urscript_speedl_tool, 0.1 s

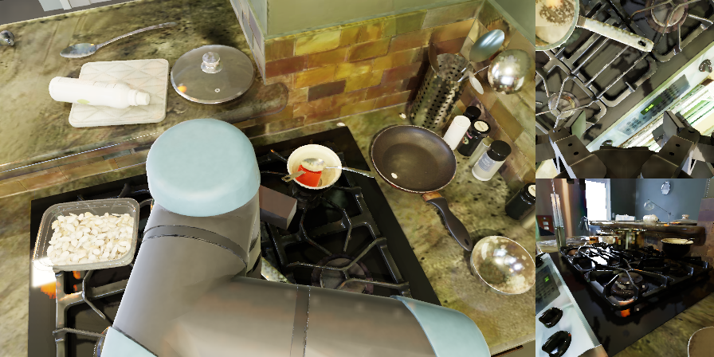R -44 516 163, 0 100 -1, 90 -1 -43, 85. Camera 827, 0 83 55, 100 0 0

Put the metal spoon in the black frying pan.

speedl(in_tool([0.054, 0.009, 0.015, -0.02, -0.06, -0.22]), a=5)
rq_move(0)
